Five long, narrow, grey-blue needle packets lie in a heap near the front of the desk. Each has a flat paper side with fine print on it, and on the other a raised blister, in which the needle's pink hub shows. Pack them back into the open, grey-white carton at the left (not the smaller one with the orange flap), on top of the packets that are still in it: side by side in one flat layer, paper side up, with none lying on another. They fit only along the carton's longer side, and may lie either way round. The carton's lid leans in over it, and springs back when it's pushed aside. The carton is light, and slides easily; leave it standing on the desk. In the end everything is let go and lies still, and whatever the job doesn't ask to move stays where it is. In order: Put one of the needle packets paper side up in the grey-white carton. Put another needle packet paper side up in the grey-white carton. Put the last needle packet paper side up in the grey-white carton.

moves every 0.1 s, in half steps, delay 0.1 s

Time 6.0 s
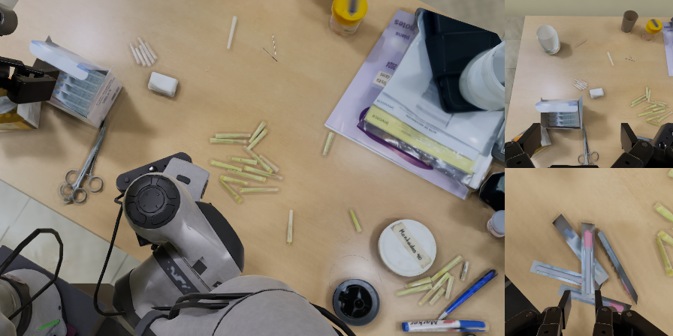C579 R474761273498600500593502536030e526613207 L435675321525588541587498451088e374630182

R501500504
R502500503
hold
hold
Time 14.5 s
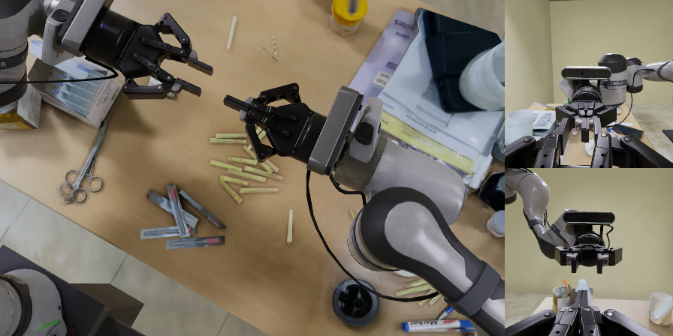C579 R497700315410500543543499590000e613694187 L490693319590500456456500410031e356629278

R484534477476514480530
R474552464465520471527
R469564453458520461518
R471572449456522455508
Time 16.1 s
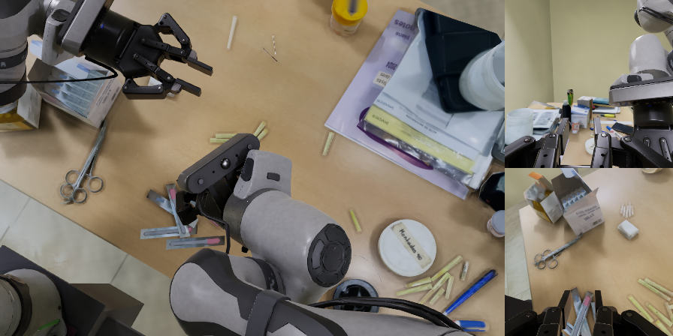C579 R480731290449577538578523558030e563614197 L490693319590500456456500410031e356628278

R494538482467522454500
R497516492476520463500
R491512487476520466500
R490528473468520466500
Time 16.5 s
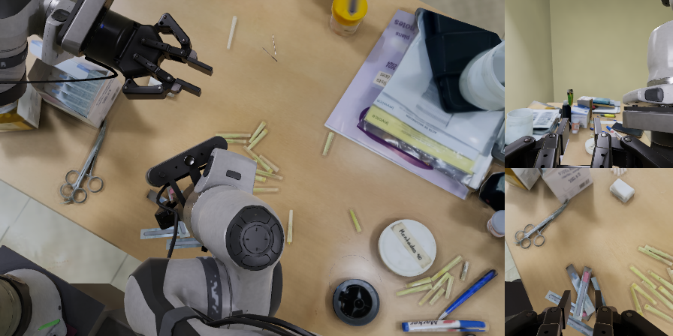C579 R477738287469591528587515547030e536606192 L490693319590500456456500410031e356628278

R490550458460522465500
R489564454456524465500
R487576455457522467500
R485586459456520470500
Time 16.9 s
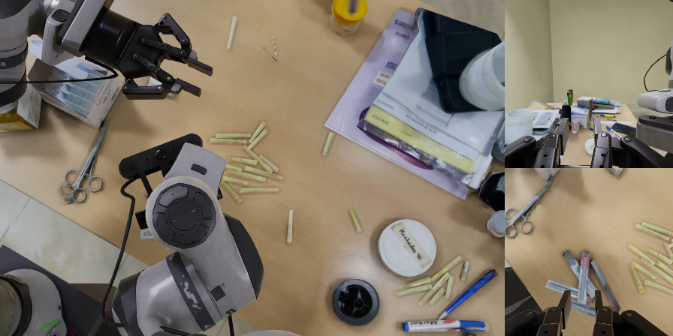C579 R474741281490599514594504535030e530606193 L490693319590500456456500410031e356628278

R491578470466514480500
R496584481476508487500
R505584487484504492500
R510582486487502492500
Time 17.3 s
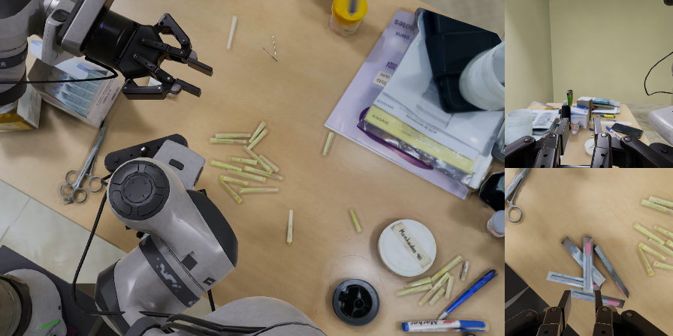C579 R472746279497600505596502529030e529609199 L490693319590500456456500410031e356628278

R507578483488500494500
R506570484491498494500
R504564485492498496500
R504562485493498497500
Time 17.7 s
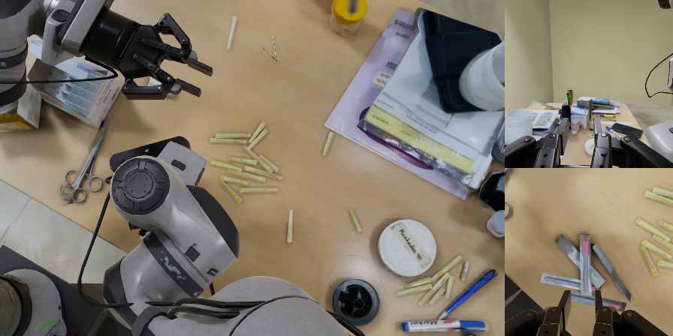C579 R473752279499600502596501528030e530611204 L490693319590500456456500410031e356628278

R502560486493498497500
R502562486495498496500
R502558486
R501552484
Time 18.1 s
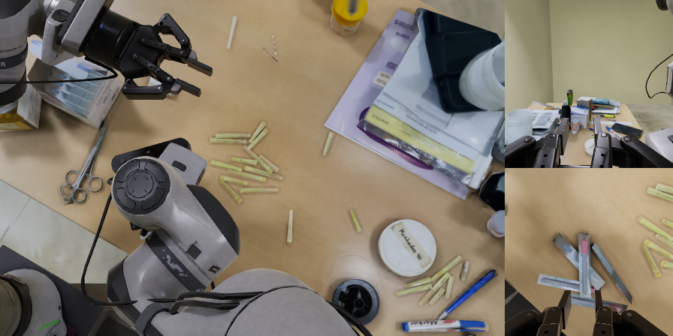C579 R473755279499600502596500528030e530613206 L490693319590500456456500410031e356628278

R501546484
R502544486
R505542487
R505542487
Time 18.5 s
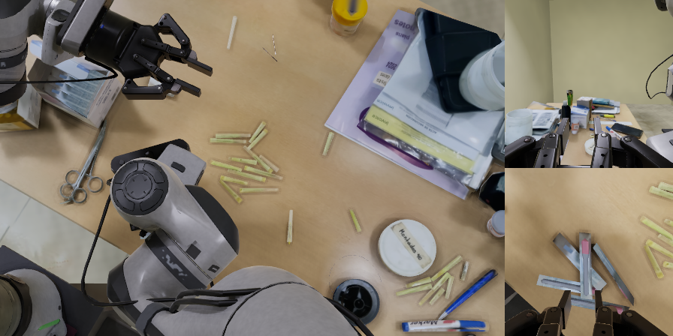C579 R472756278499600502596500528030e530613208 L490693319590500456456500410031e356628278

R502538486
R500528490
R498514497
hold
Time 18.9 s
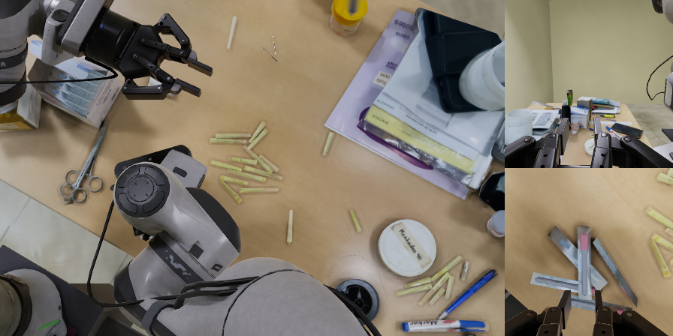C579 R473761276500600499596500529030e530615211 L490693319590500456456500410031e356628278

R501494504
R501492502
R503494500
R503494498
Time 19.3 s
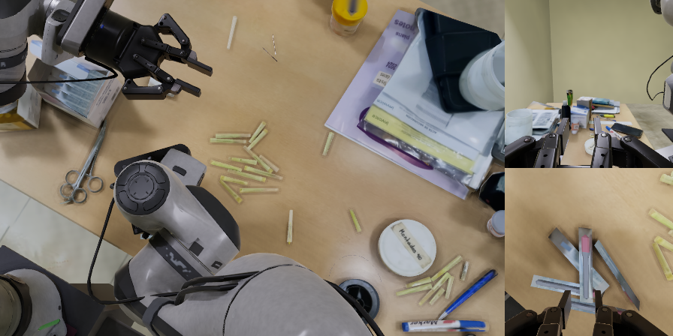C579 R472761277500600499596500529030e530616212 L490693319590500456456500410031e356628278

R505496497
R505496497
R505496497
R505496497
R505496497
R505496497
R504498495
R504500495
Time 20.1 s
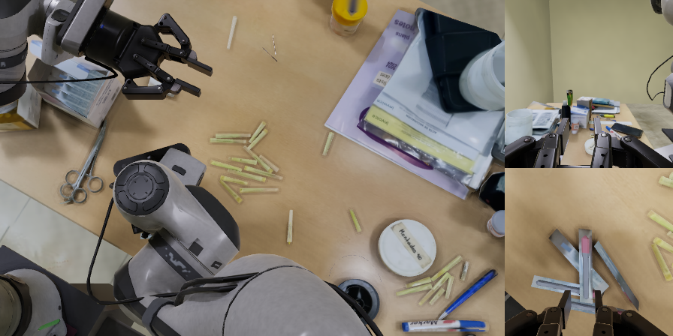C579 R472761277500600500596500529030e530616211 L490693319590500456456500410031e356628278

R504500495
R502500496
hold
hold
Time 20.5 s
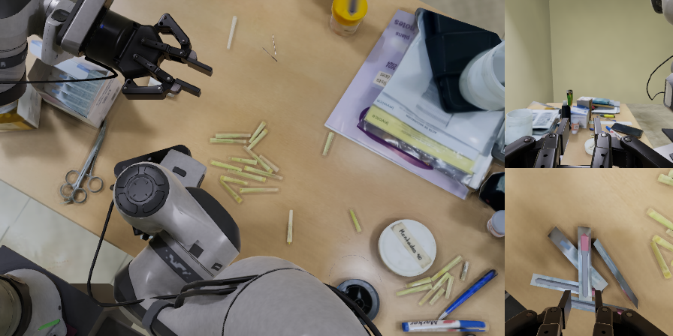C579 R473761277500600500596500529030e530616211 L490693319590500456456500410031e356628278

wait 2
R502516499
R503528498
R504538499
R500540500
R492540503
R487540507499500506500
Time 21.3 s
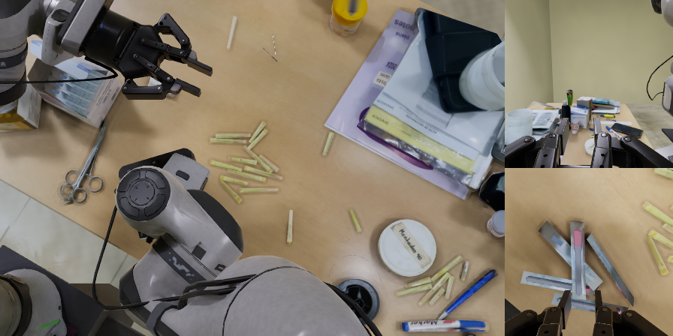C579 R475763276503600500596497529030e530616211 L490693319590500456456500410031e356628278

R486538508500498507500
R484532509500498507500
R483530510500500507500
R483530510502500506500
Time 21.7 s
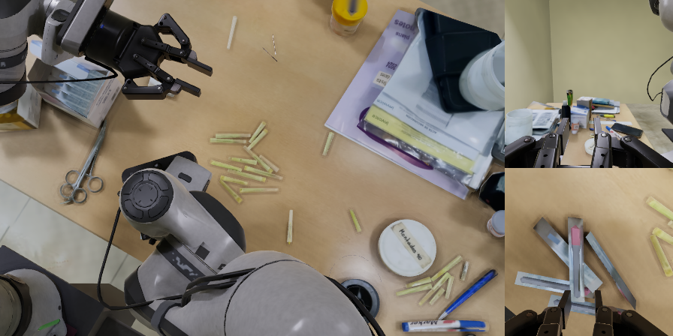C579 R476766275503600499596498529030e530618213 L490693319590500456456500410031e356628278

R484528512502500506500
R484528512502500506500
R484526512500500507500
R484524512500500507500
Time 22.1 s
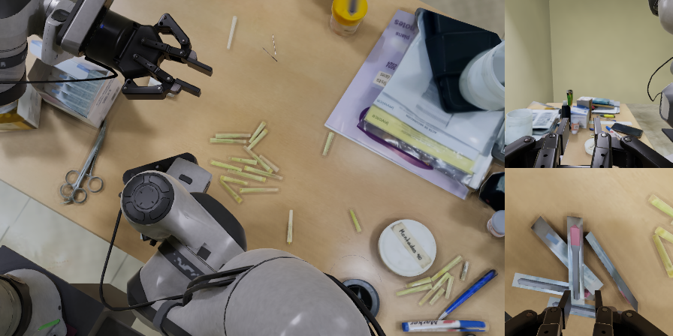C579 R476768275503600499596498529030e529618214 L490693319590500456456500410031e356628278

R484522512500500507500
R482520513
R482518513
R482516513
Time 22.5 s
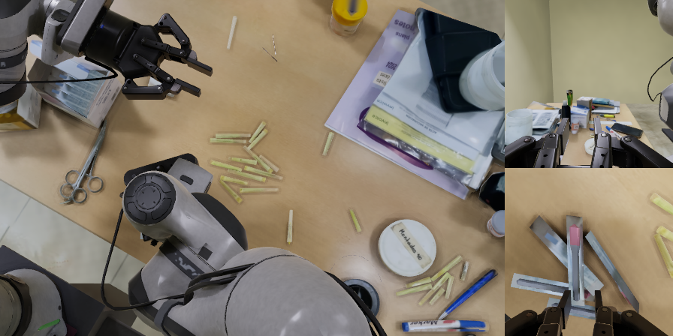C579 R475769275502600499596498529030e529619215 L490693319590500456456500410031e356628278

R485516510
R490512507
R493508505
R497502502
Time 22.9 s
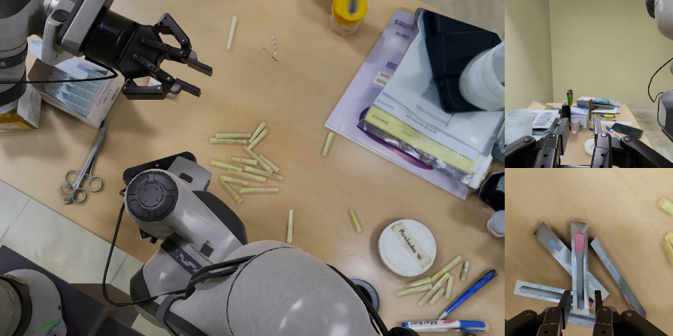C579 R474771276500600499596501529030e530620217 L490693319590500456456500410031e356628278

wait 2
R503498498
R503498498
R503498498
R503498498
R503498498
R503498498
R503498498
R503498498500500497470
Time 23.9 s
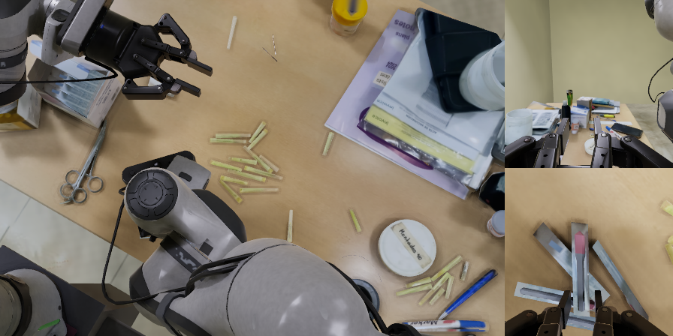C579 R473771277499600499596501529030e530621218 L490693319590500456456500410031e356628278

R503498498500500497470
R503498498500500497474
R502500496499500498483
R502498496499500498488
